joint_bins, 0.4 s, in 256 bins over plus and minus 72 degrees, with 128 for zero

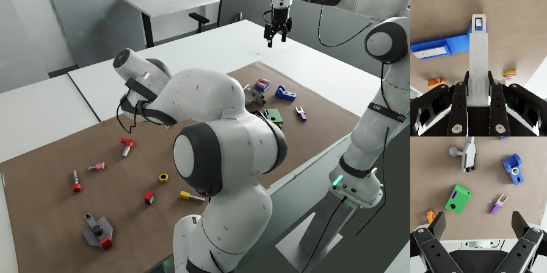R joints 2 1 -3 -87 -2 83 2, 538 -416 350, -11 -3 -99, -3 -100 3, 87. L joints 59 -20 -74 -117 -56 113 -70, 534 135 233, 8 -54 -84, 98 -10 16, 29. Camera -175 522 868, 57 -42 -70, -59 -81 0

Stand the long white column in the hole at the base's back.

128 128 128 128 128 128 128 254 148 139 99 129 120 135 126 1
